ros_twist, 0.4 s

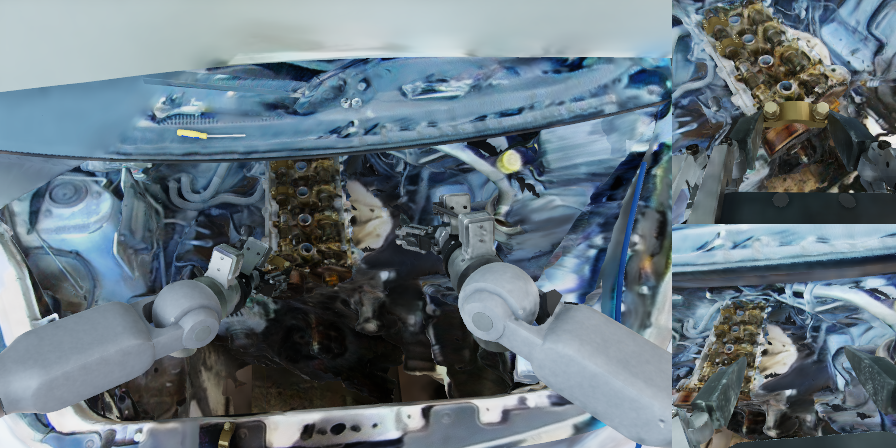R 546 -219 1116, 81 12 -58, 14 -99 -1, 88. L 535 53 975, 60 -38 -70, -54 -84 0, 54. Camera 49 -42 1960, 50 -2 -87, -7 -100 -1

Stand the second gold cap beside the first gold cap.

right_twist: {linear: {x: 0.000, y: 0.000, z: 0.000}, angular: {x: 0.00, y: 0.00, z: 0.00}}
right_gripper: {position: 0.088}
left_twist: {linear: {x: -0.219, y: 0.009, z: 0.023}, angular: {x: 0.00, y: 0.00, z: -0.92}}
left_gripper: {position: 0.036}
